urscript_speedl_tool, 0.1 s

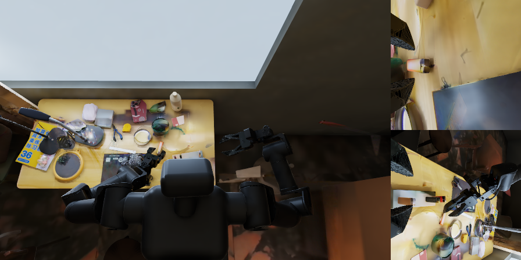R 151 1133 294, -84 52 -14, -17 0 99, 47. L -215 1354 340, 19 73 65, -96 0 27, 47. Camera 1380, 1 94 33, 100 -1 0

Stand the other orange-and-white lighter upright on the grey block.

speedl(in_tool([0.000, 0.000, 0.000, 0.00, 0.00, 0.00]), a=5) # right
rq_move(127) # right
speedl(in_tool([0.014, -0.001, 0.007, 0.09, -0.01, 0.04]), a=5) # left
rq_move(125) # left
